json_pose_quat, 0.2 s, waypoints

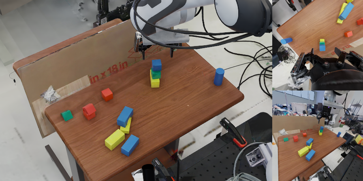R 641 -58 126, 0 0 -100, 44 90 0, 89. Camera -157 516 1095, 56 -34 -76, -53 -85 0
{"arm": {"position": [0.641, -0.058, 0.126], "rotation": [0.000, 0.224, 0.975, -0.001], "gripper": 0.089}}

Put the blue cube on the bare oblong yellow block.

{"arm": {"position": [0.652, -0.064, 0.109], "rotation": [0.001, 0.216, 0.976, -0.001]}}
